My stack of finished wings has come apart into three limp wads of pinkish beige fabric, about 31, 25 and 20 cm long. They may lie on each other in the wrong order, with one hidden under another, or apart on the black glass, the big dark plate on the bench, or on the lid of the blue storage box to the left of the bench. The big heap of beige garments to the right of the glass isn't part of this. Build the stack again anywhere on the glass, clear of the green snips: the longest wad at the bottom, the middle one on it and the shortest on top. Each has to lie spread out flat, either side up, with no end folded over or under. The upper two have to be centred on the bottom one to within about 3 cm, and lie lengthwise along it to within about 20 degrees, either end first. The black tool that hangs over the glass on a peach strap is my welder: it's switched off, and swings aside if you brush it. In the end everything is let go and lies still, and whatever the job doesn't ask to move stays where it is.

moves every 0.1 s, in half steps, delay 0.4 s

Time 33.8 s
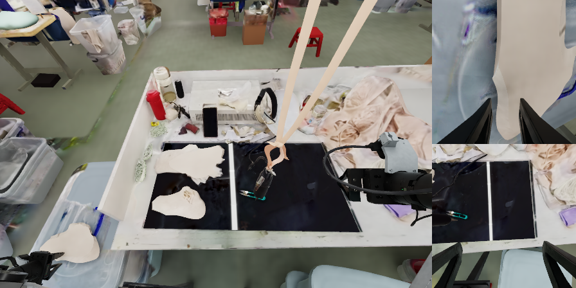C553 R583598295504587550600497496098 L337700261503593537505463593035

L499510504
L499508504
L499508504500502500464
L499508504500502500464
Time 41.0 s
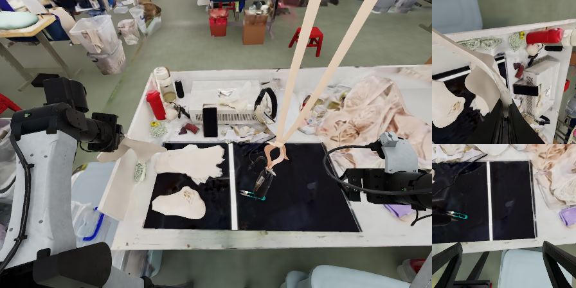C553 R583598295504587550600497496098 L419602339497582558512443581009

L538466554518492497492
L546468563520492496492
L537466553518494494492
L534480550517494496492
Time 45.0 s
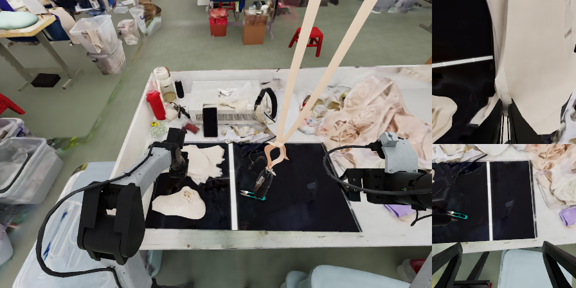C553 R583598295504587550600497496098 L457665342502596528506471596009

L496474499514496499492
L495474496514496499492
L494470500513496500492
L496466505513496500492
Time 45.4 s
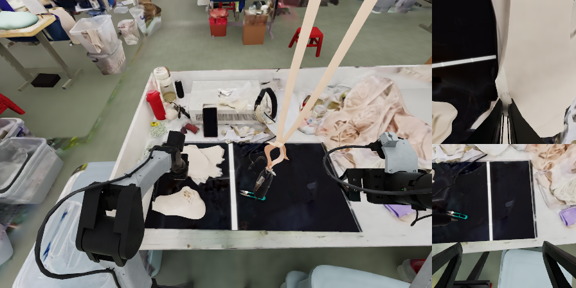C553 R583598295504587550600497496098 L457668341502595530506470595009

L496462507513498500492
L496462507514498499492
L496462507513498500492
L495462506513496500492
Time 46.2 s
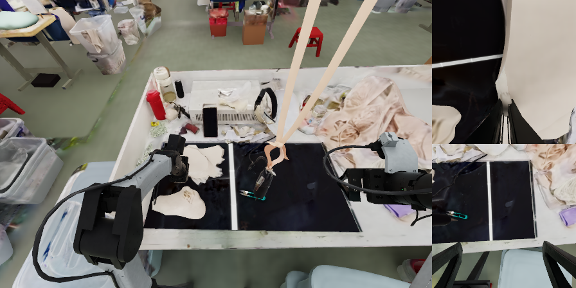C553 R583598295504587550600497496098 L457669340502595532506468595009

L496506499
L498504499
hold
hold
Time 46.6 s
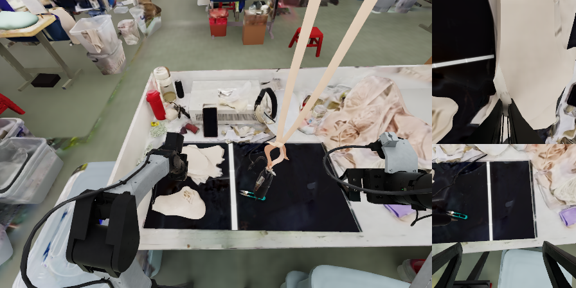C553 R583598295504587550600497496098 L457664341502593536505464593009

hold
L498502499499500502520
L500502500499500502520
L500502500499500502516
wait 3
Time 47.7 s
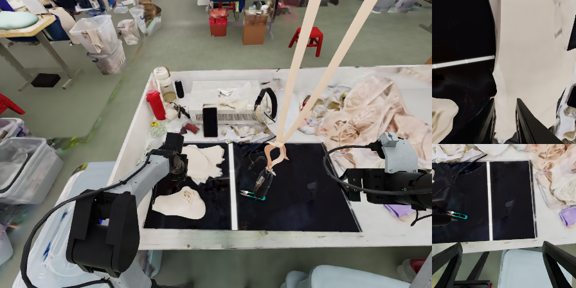C553 R583598295504587550600497496098 L456664341501593536505463593027

L501412435504504498505
L499442418
L502480415497506500500
L501500406493506499500
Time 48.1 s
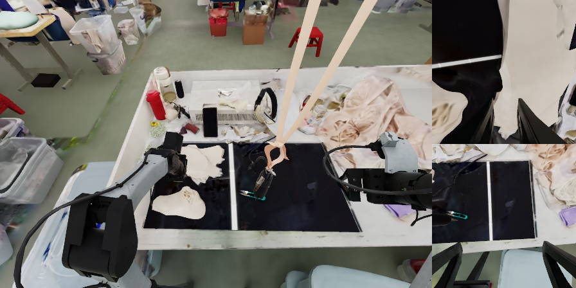C553 R583598295504587550600497496098 L456660337501594534505466594033

L504498409496506499500
L504490419
L504484419501506498500
L504488422
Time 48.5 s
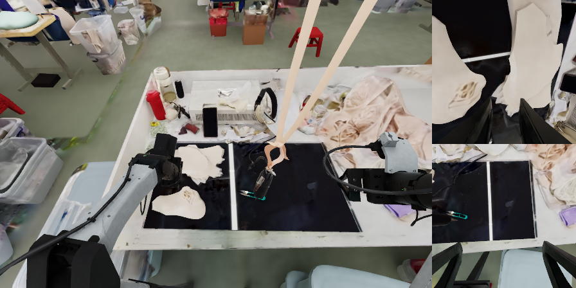C553 R583598295504587550600497496098 L455650328501593538505462592035

L503494420497506500500
L503496444
L502498454
L502502457
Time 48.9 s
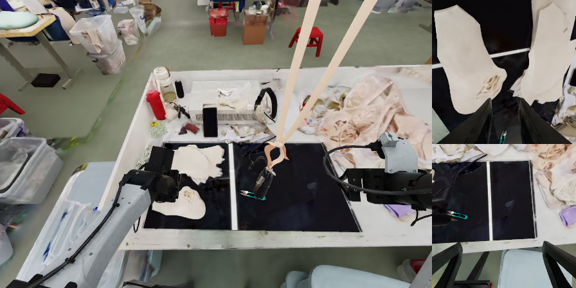C553 R583598295504587550600497496098 L455649314502593537507463593035

L501502453
L501498459
L500498466
L499502470
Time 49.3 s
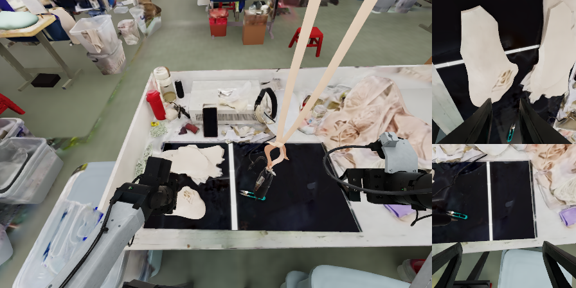C553 R583598295504587550600497496098 L455647306503593537509463592035

L499504470497502500500
L501502472
L501500472
L501500477
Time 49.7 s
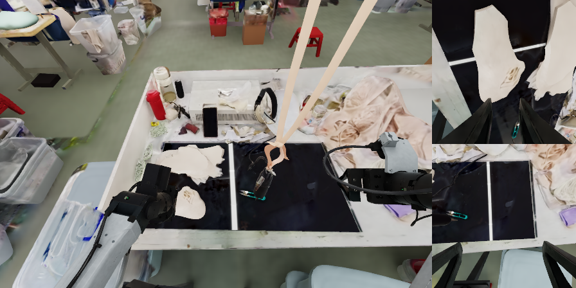C553 R583598295504587550600497496098 L455647300503593537509463592035

L500504484
L500506487
L501506490
L502504491
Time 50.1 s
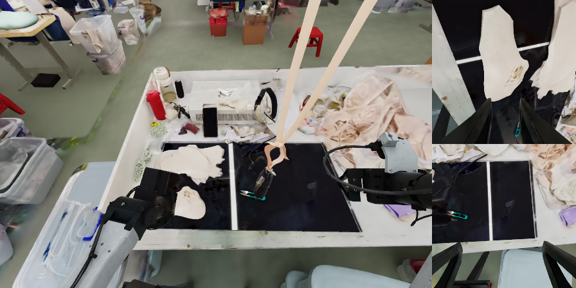C553 R583598295504587550600497496098 L455646298503593537509463592035

L501502493
L501502493
L500502494
hold
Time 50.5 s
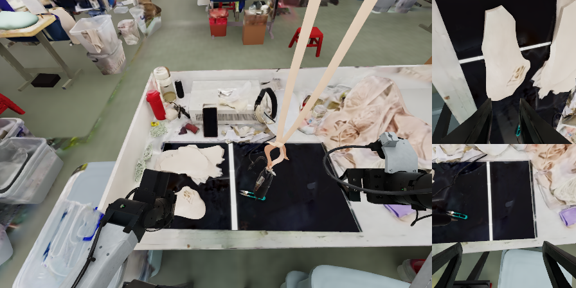C553 R583598295504587550600497496098 L455647297503593537509463592035

hold
hold
hold
L500530503
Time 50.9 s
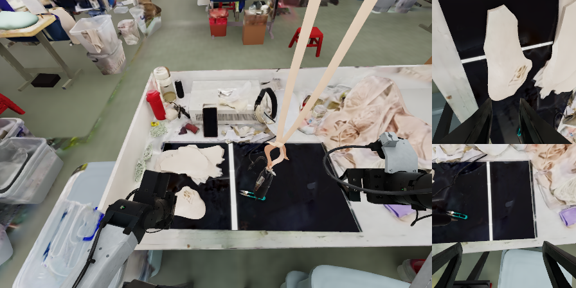C553 R583598295504587550600497496098 L455647296503593536510464593035

L498560506500502500500
L496572507
L500566518
L502554528508504497500
L501546530510504498500
L502538528510504498500
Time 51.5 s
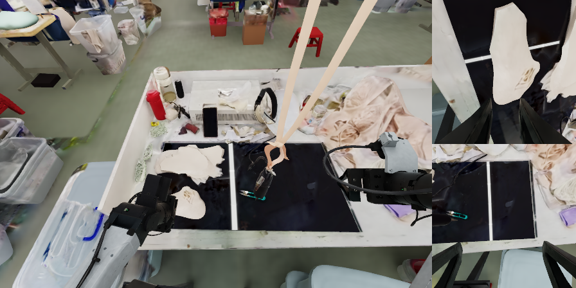C553 R583598295504587550600497496098 L454653293503594533510467594035

L503530527508504497500
L503520524508504497500
L503516521507504495500
L504516517505504497500
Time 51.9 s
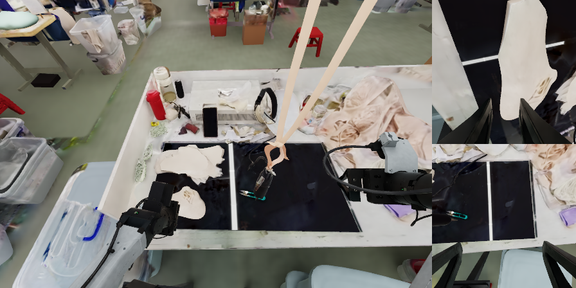C553 R583598295504587550600497496098 L454663293502595533511467594035

L504518517
L504520514
L504518514
L504518514
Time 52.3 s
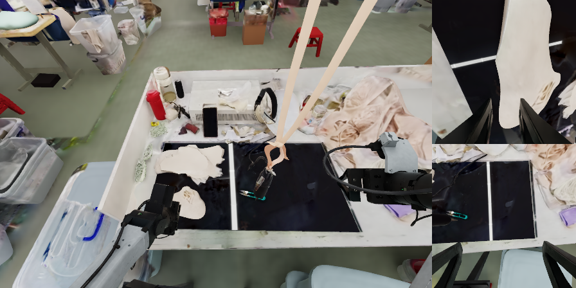C553 R583598295504587550600497496098 L454667295503594535511465593035

L504512511
L504508511
L502502510503502497464
L503502508503502497464
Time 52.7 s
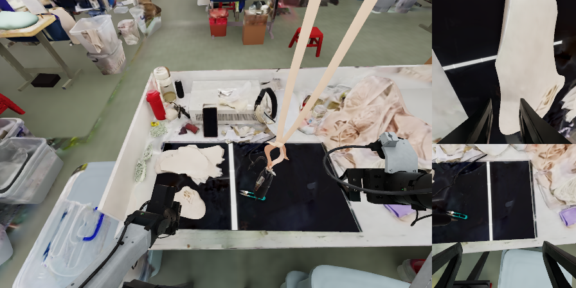C553 R583598295504587550600497496098 L454669296503594535511465593035

L502504507501502498485
L502504507501502498492
L503502505500502497492
L502500504501502498492
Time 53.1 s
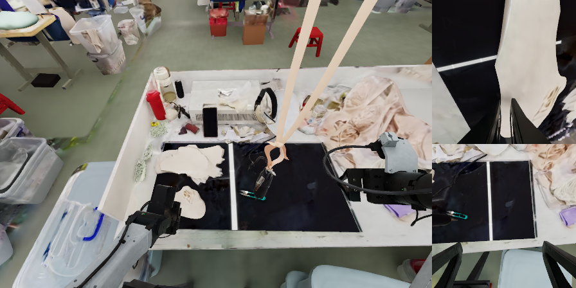C553 R583598295504587550600497496098 L454670296503593536511464593012

hold
hold
hold
hold
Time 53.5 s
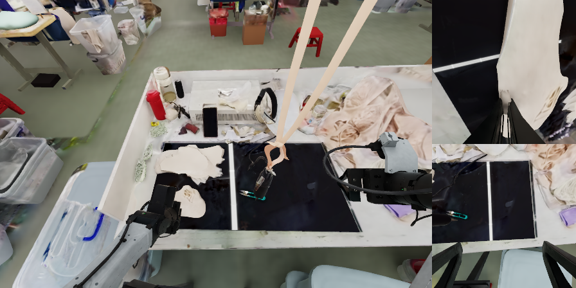C553 R583598295504587550600497496098 L454671297503593536511464593009

hold
L500454506
L501408514
L503366524
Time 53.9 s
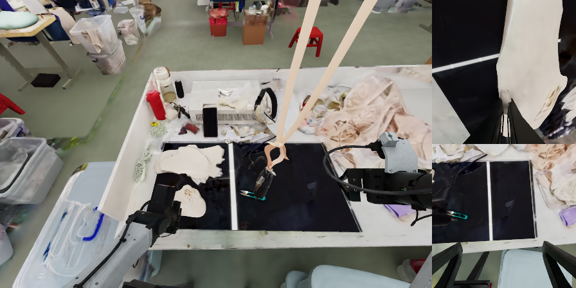C553 R583598295504587550600497496098 L454671297504593536512464592009

L502346525
L500360518494498500492
L498374514487498502492
L500392534485496503492
L503404552485496503492
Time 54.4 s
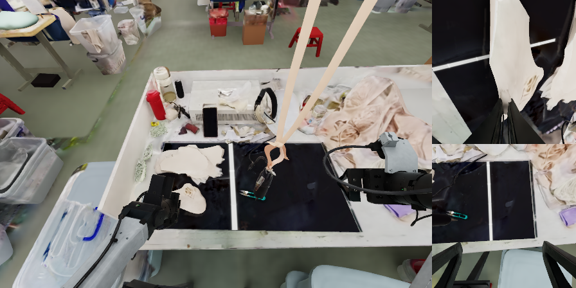C553 R583598295504587550600497496098 L455657302505592540512460591009

L503438561490496502492
L503462564497496500492
L505480562500496500492
L502486544
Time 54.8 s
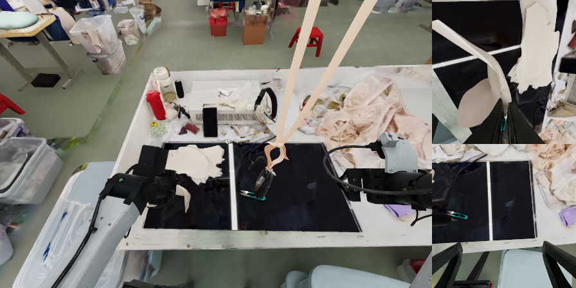C553 R583598295504587550600497496098 L457634312505591541511459590009

L504486556507498498492
L505486568510498498492
L507486590515498497492
L509486576514498499492
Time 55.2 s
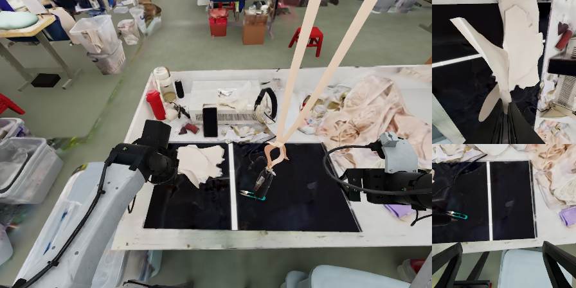C553 R583598295504587550600497496098 L457629322504592540510460591009

L509484576515498497492
L509480582517498499492
L509478600518498497492
L507484577515498497492
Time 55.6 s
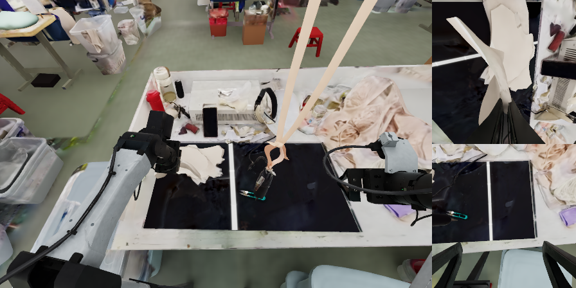C553 R583598295504587550600497496098 L458629331504591541509459591009

L506486579515498497492
L509484582517498499492
L510480601520498499492
L509484579515498497492
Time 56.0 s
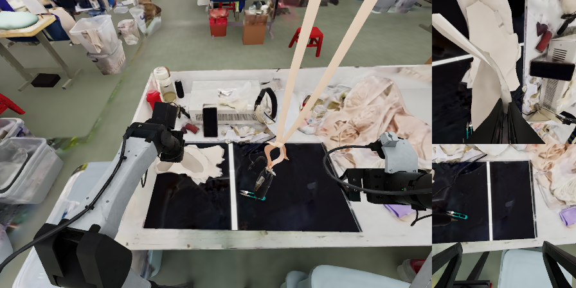C553 R583598295504587550600497496098 L460629344505588546509453588009

L506486576515496497492
L505484580515496497492
L507480599518496497492
L506486579515496497492
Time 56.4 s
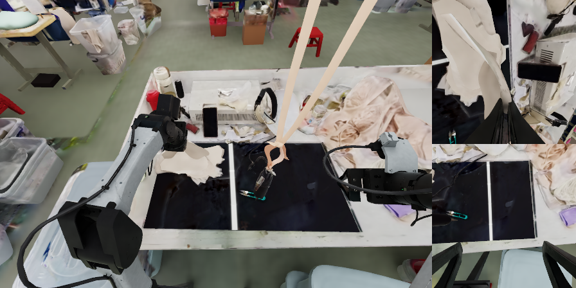C553 R583598295504587550600497496098 L461629356506586551508448585009

L506502555504496498492
L503514539494496500492
L500526506483496501492
L496546462470494504492
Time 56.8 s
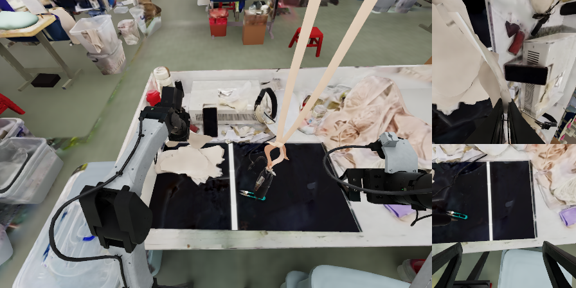C553 R583598295504587550600497496098 L463629368506582556507443582009

L493548438468494504492
L493550428470496504492
L494546421475496505492
L494530424482496503492
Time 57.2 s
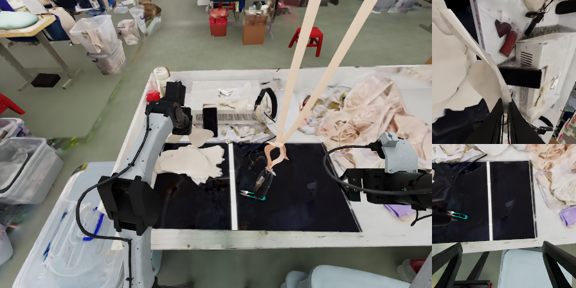C553 R583598295504587550600497496098 L463631374506583555507444583009

L496512434493496502492
L496510444502496501492
L498506459504496501492
L500518469508496499492
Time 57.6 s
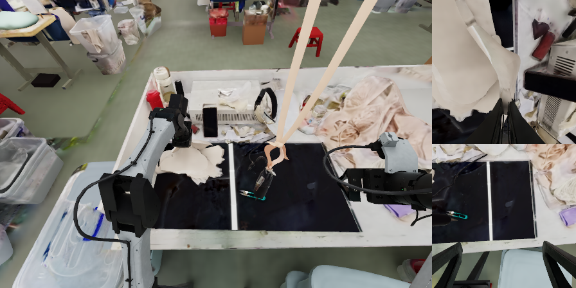C553 R583598295504587550600497496098 L462644363503593538508462592009

L504522480511496499492
L504522480511496499492
L506512490513496500492
L505502497516496500492
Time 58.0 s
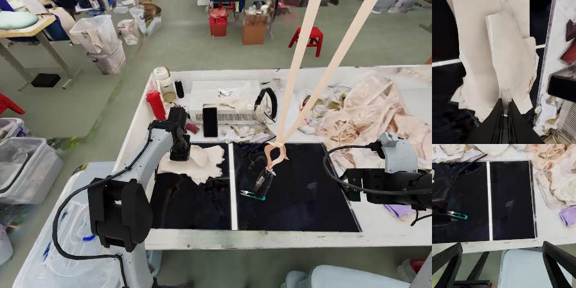C553 R583598295504587550600497496098 L460650352502595531508469595009

L505496497514496499492
L504494498513496500492
L505486504513496500492
L503486503510496501492
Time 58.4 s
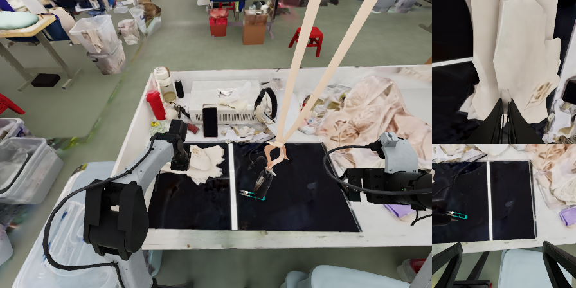C553 R583598295504587550600497496098 L460659347502595530507470595009

L504486501509498502492
L504486498507498501492
L504490495507498501492
L502490494507496501492
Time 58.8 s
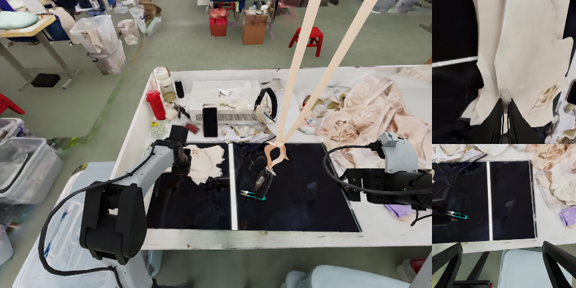C553 R583598295504587550600497496098 L460663345503595532507468594009

L503486497507496501492
L503482500507496501492
L503478503507498501492
L503476503507498501492
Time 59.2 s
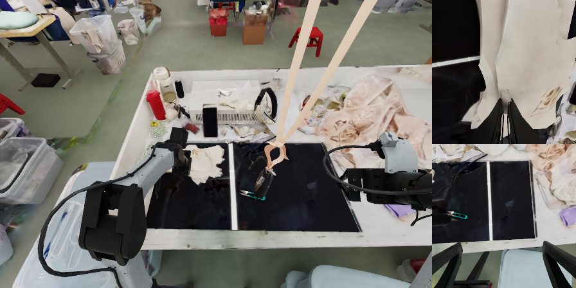C553 R583598295504587550600497496098 L460665344503594533507467594009

L503476503507498501492
L503476503507498501492
L503480503506498502492
L503488503
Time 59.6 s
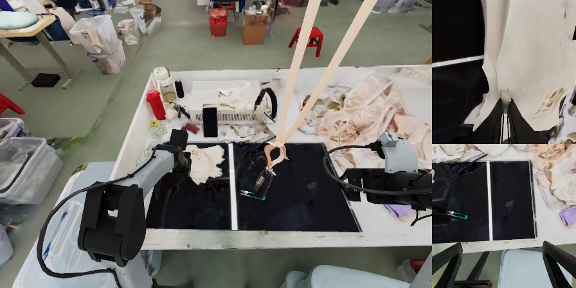C553 R583598295504587550600497496098 L460666343503594533507467594009

hold
hold
hold
hold
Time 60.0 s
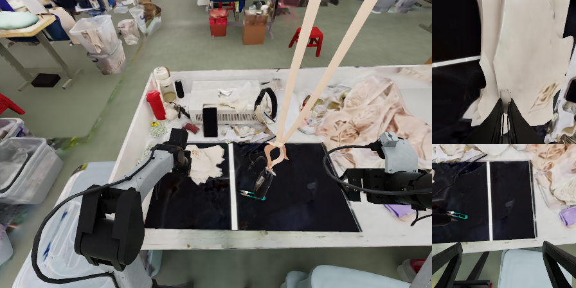C553 R583598295504587550600497496098 L460663344503593536507464593009

L499502502500500500520
L499502502500500500520
L500502500500500500516
hold
hold
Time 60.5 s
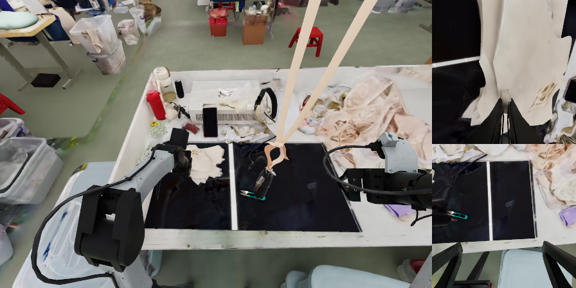C553 R583598295504587550600497496098 L460663344502593536506464593010

hold
L499476492
L497450485
L497410476
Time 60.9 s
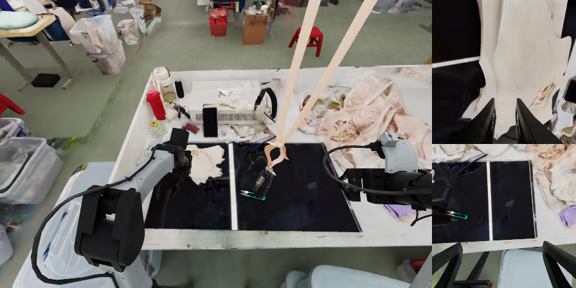C553 R583598295504587550600497496098 L460663344502593536506464593027

L497374476
L497358476
L495362466
L494376455489500501500
L493384449486500501500
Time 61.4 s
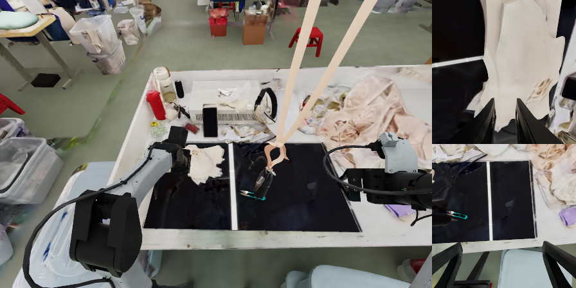C553 R583598295504587550600497496098 L460659342502593536506464593027

L494426455486500501500
L494470461486500501500
L496506465485500503500
L497510476487500502500
